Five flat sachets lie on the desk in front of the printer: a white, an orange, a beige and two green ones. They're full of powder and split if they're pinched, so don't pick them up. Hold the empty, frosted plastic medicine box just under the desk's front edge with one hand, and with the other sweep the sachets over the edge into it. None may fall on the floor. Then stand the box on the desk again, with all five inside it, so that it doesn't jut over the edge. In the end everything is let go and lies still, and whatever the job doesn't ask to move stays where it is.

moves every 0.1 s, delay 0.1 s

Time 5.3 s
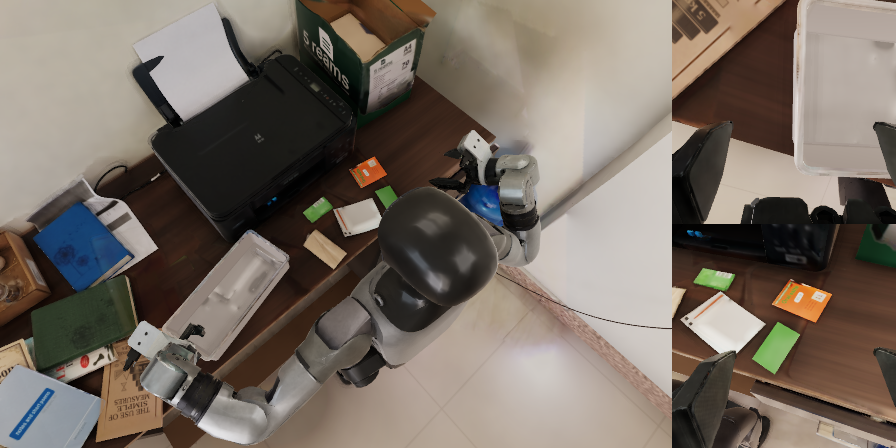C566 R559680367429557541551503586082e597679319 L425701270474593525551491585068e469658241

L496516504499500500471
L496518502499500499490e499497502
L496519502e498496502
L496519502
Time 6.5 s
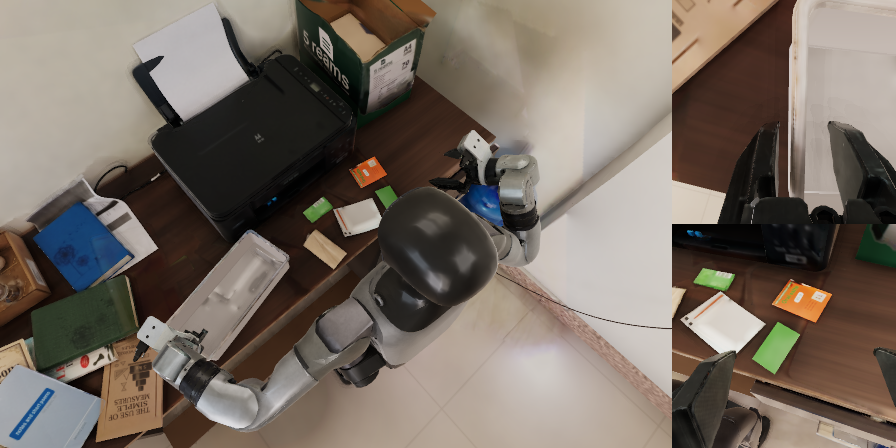C566 R559680367429557541551503586082e597679319 L421715275475593526551490585027e467661245

L498509499499500500493
L499507499499500500493
L500504499499500500476
L500502500499501500479
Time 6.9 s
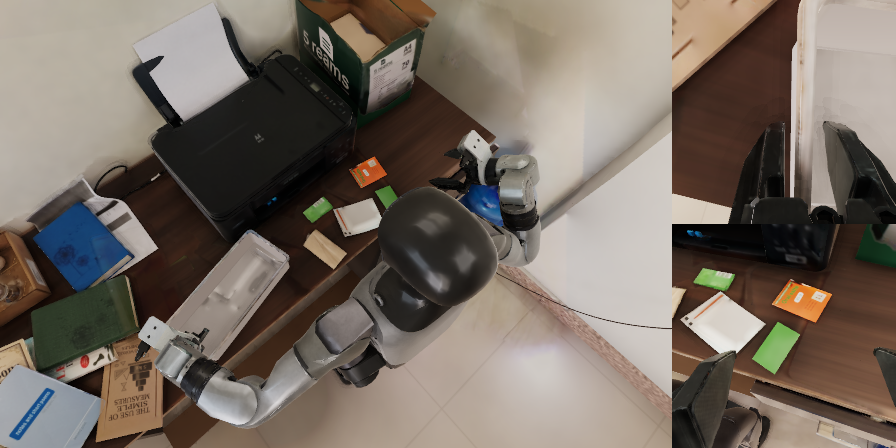C566 R559680367429557541551503586082e597679319 L420718275475593526551491585008e466663246

L500501500499501500492
L500502499499501500495
L500502499499500500495
L500501499499500500495
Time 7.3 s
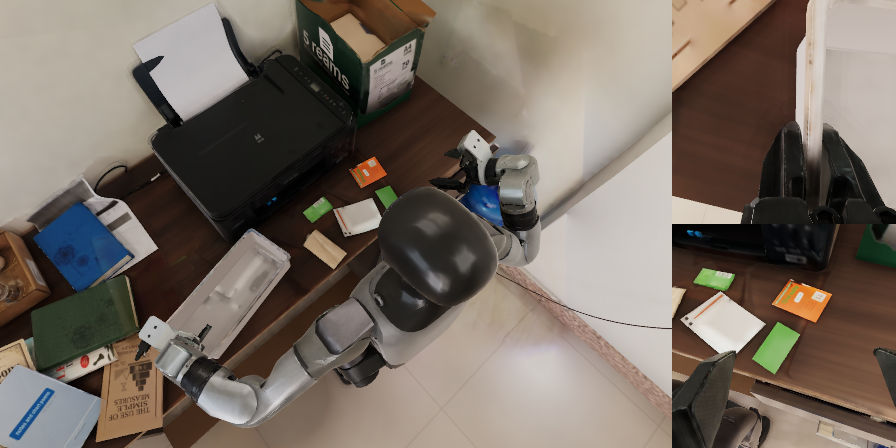C566 R559680367429557541551503586082e597679319 L420718275475593526552491585006e466663247

L501495499
L501489499
L501484499
L499480503
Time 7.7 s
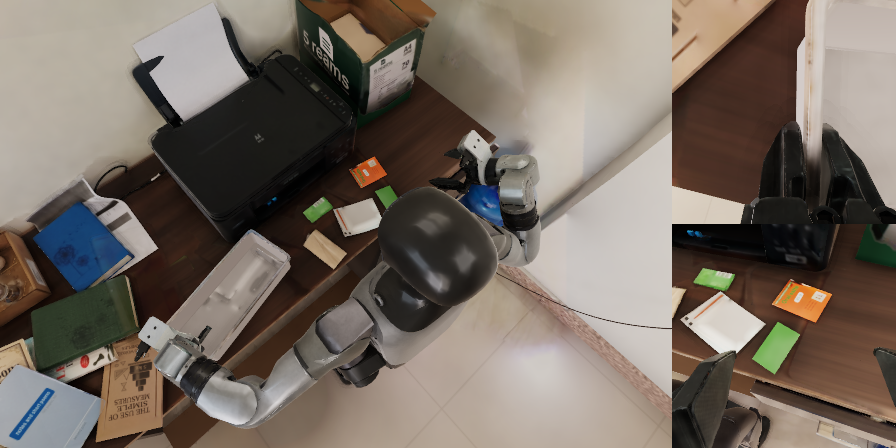C566 R559680367429557541551503586082e597679319 L420716273475594522551493586006e466662246

L500481505
L500487505
L500493504
L500496504
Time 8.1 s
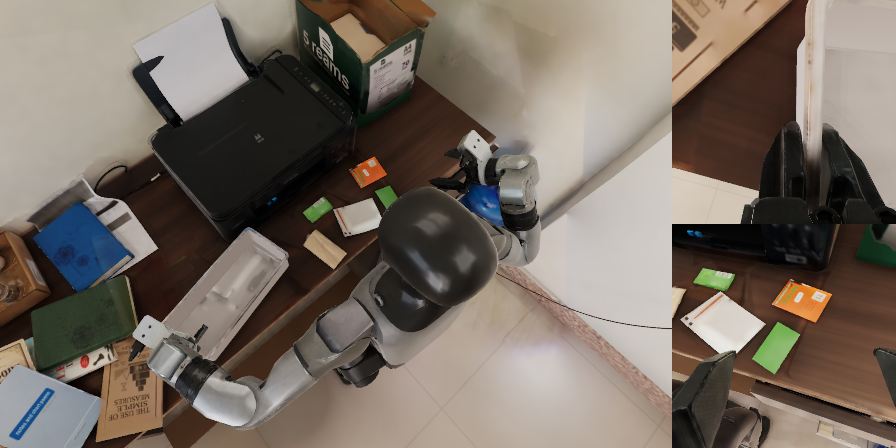C566 R559680367429557541551503586082e597679319 L420713274475594523551493586006e466660246

L500496504
L500496504
L500496504
L500497503
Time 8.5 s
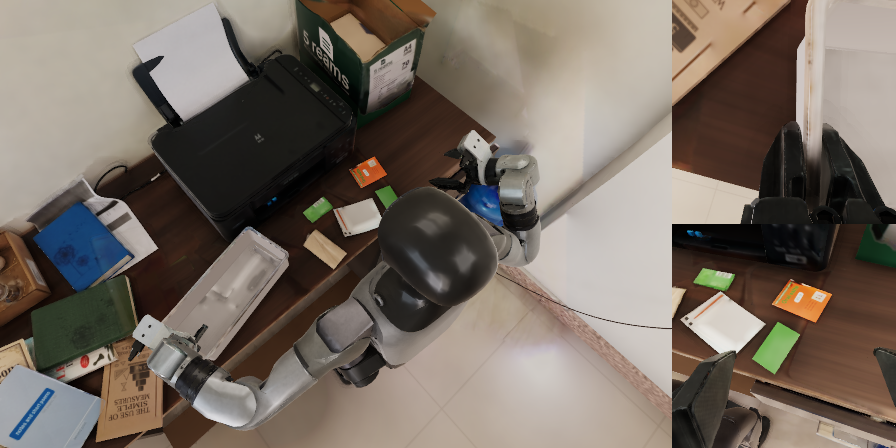C566 R559680367429557541551503586082e597679319 L420712274475594524551493585006e466659246

L500498502
hold
hold
hold
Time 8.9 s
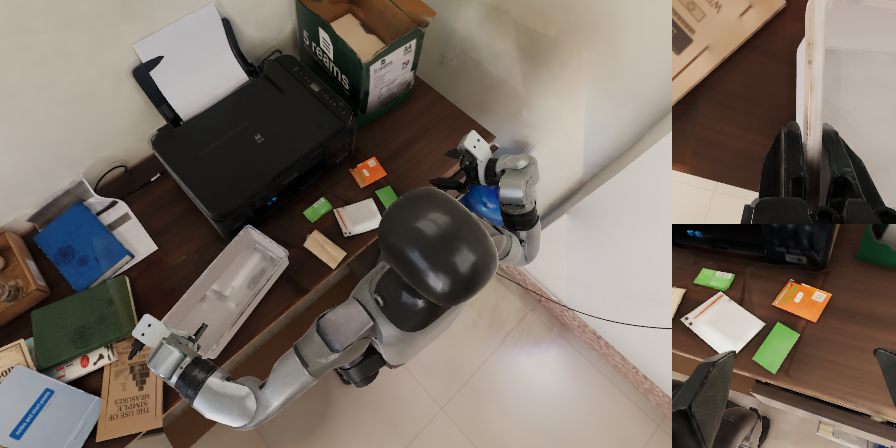C566 R559680367429557541551503586082e597679320 L420712275475594524552492585006e466659246

hold
R494500499500497499500 L502500496500501499495
R488500498500494499500 L505500491500502499495
R484499497500492498500 L506500489
R482499496500491498500 L504498490500503501495
R484500496500492498500e504491507 L502496494501503502495
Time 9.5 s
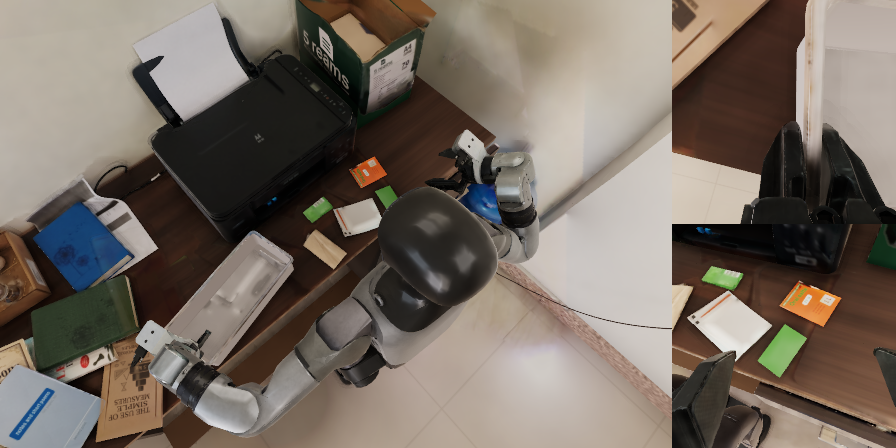C566 R554679366427559535544502590082e597678322 L423712271477594524553491584006e468658243

R484500495500491498495e505490506 L503498492500503501495
R483500494499490498495 L504498491501503501495
R482500496500490498500 L505499488501503500495
R483500496500490497500 L505499488501503501495
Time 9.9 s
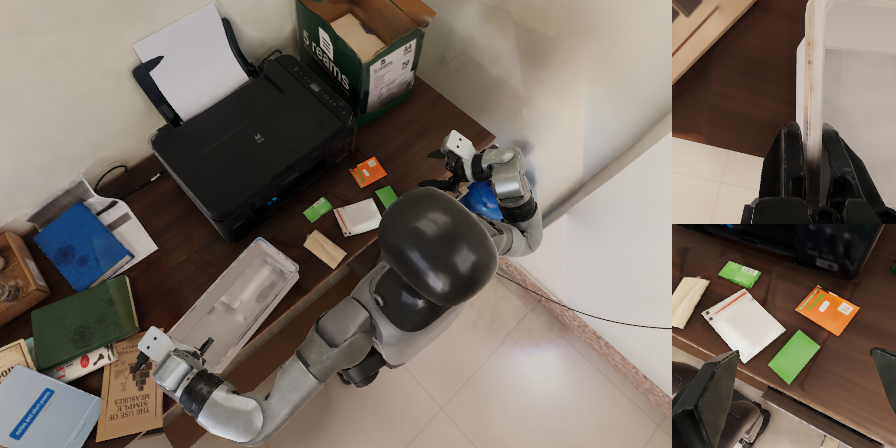C566 R550679365426561528536500593077e598675325 L425712267479595525556491583006e469657241

R488501497499493498500 L502498493
R488501497499493498500 L504499492500502501495
R486501497499492498500e502489510 L505499489500503500495
R483500497500491497500e502487513 L507501484499503500495
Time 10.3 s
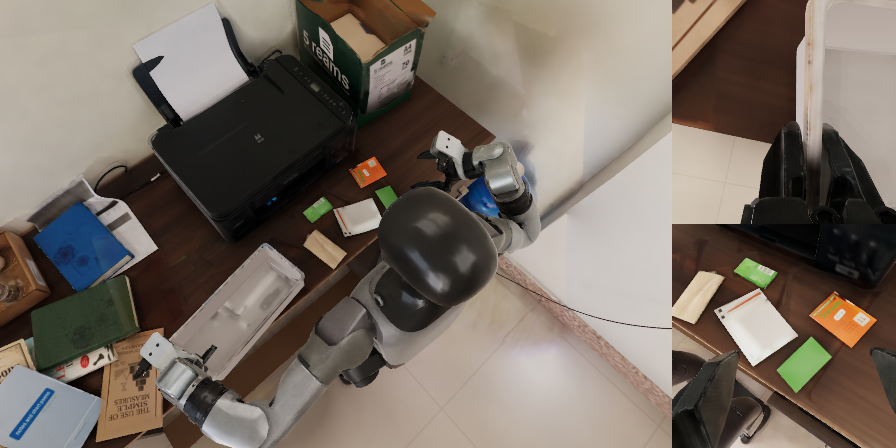C566 R545680364425563521526499596077e597674329 L427711264480595525558491581006e472656238

R483500496499490497500 L505500486500503501495
R483500496500490498500 L506499486500503501495
R484501497500490497500 L506499485500503501495
R484502497500490497500 L506500485500503500495
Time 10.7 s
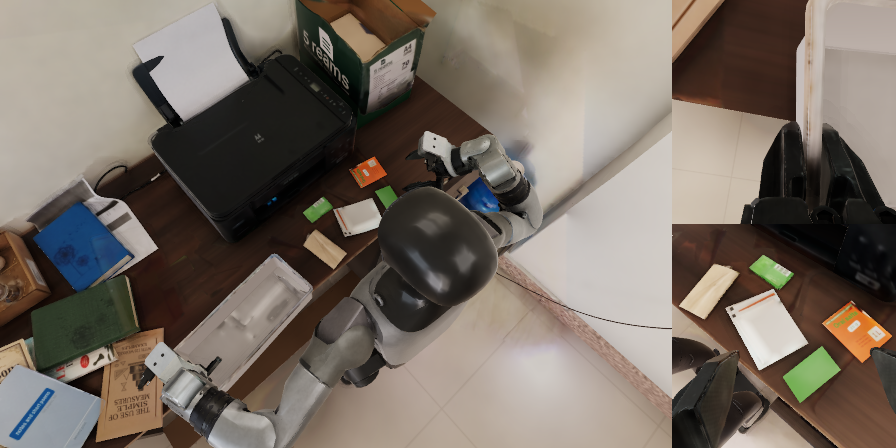C566 R539680362426566512514499599077e597670334 L430711259481595525562491578006e475655235

R486502497500490497500 L505500486500503500495
R486502497500490497494 L506500485500503500495
R486501498500490497494 L508500483499502500495
R485501498500490497500e497485513 L508500482499502500495
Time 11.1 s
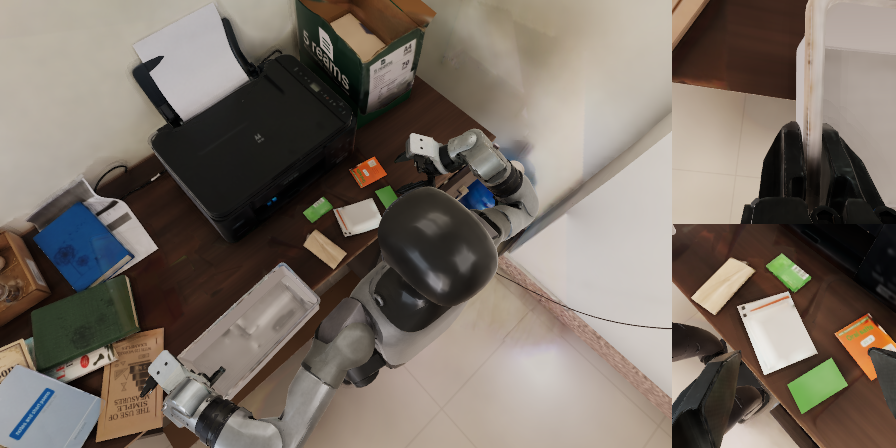C566 R533681361428570502500498600072e595667339 L433711255483595527565490575006e478653232

R487501497500491497500e497485511 L507500484499503501495
R486501496500490498500 L507501483499503501495
R485500497500490498500 L507501482499503500495
R486501498500490497500 L508501481
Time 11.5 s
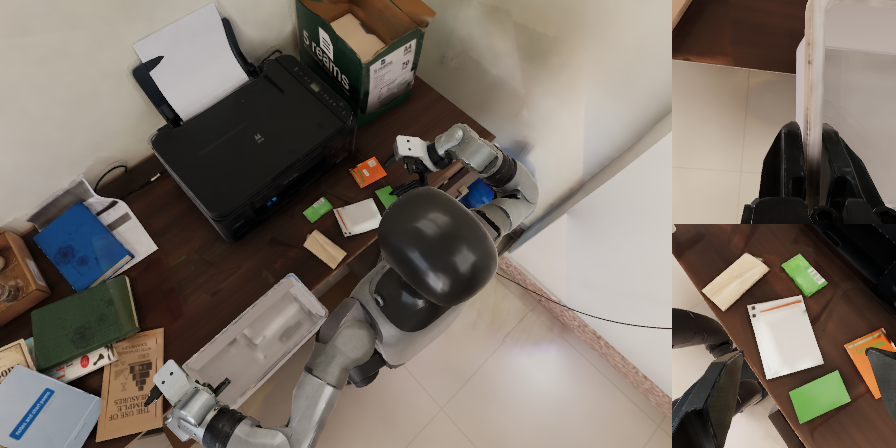C566 R529681360431572494489498599072e593663343 L436711251484595527568491572006e481652230

R488502498500491497500 L507501482499502500495
R488502498500491498500 L508505483498501499495
R488502499501490498500 L508509484496501498495
R488501499501490497500 L510512482496500497495
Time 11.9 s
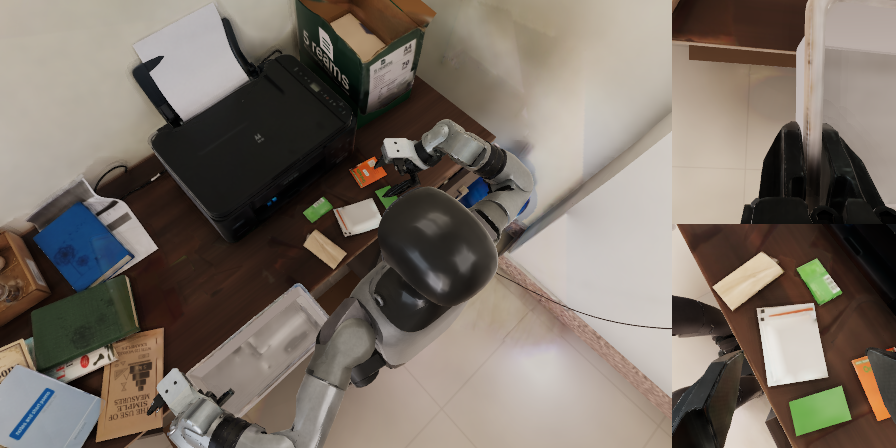C566 R525682358435574485477499597072e590660347 L438711247486595527571491570006e484651228

R489501500502491497500 L511513481495499497495
R490502500502491497494 L509515483496498497495
R490502500502491497494 L508517485496498498495
R489502501503491498500 L507519486496498498495
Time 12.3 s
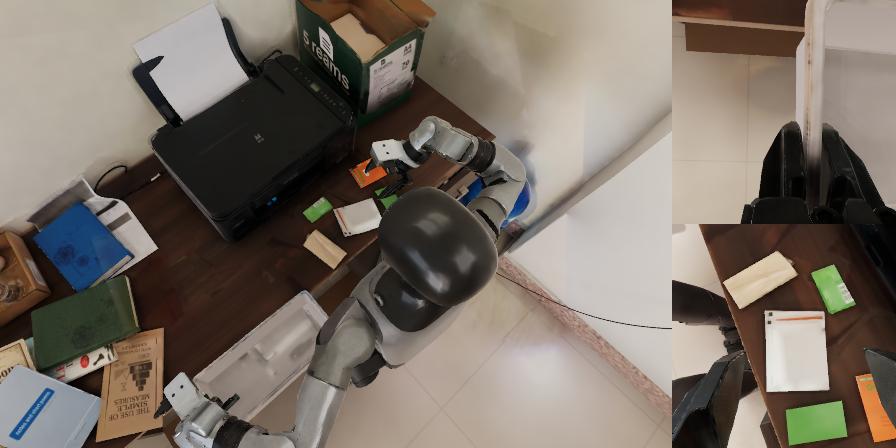C566 R521684357440577478465500594068e585658351 L440715245489596525572491569006e484652228

R489502501502491498500 L507518487496498498495
R489502501502491498500 L506518488497498498495
R489501501503490498500 L505519489498498499495
R489501501503490498500 L505521489
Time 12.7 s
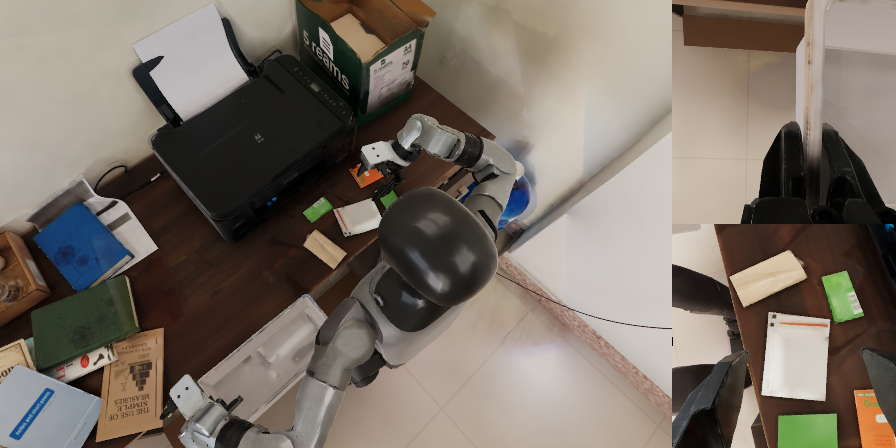C566 R517685356447580471453500588066e580658354 L441721244489597524571491570006e484655228

R489500501503491499500 L505520490497499499495
R490501501503491499500 L505520490497499498495
R490500501504490499500 L505520490497499498495
R489500501504490499500 L506521490497499498495
